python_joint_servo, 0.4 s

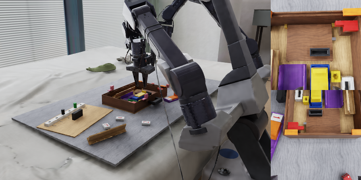R joints 26 109 -81 35 0 -65, 343 -158 130, -2 20 -98, 100 -3 -2, 94. L joints -43 130 -109 43 10 53, 342 19 90, 0 -16 -99, -100 2 0, 34. Camera -256 941 436, 54 -78 -32, -82 -57 0
right.servo_j([0.459, 1.908, -1.409, 0.617, 0.001, -1.141])
right.gripper.move(0.094)
left.servo_j([-0.749, 2.274, -1.900, 0.745, 0.173, 0.927])
left.gripper.move(0.034)

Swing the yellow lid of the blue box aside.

right.gripper.move(0.095)
left.servo_j([-0.753, 2.293, -1.902, 0.721, 0.174, 0.923])
left.gripper.move(0.033)
